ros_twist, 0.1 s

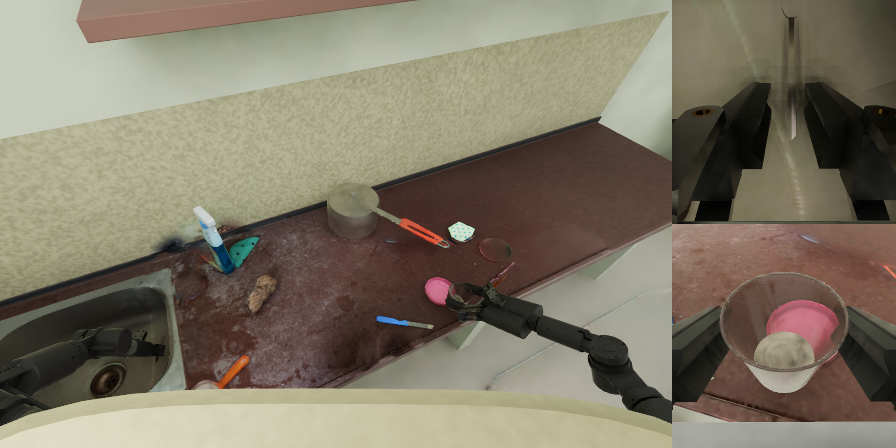R 574 -336 92, 65 53 -54, 63 -78 0, 63. L 498 577 -140, 30 4 -95, 3 -100 -4, 22. Base. Camera 119 2 886, 67 0 -74, 0 -100 0

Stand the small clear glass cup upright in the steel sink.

right_twist: {linear: {x: -0.037, y: 0.070, z: -0.017}, angular: {x: -0.02, y: 0.12, z: 0.06}}
right_gripper: {position: 0.057}
left_twist: {linear: {x: 0.057, y: -0.095, z: 0.099}, angular: {x: -0.12, y: -0.09, z: 0.03}}
left_gripper: {position: 0.024}
cmd_vel: {linear: {x: 0.001, y: 0.000}, angular: {z: -0.01}}
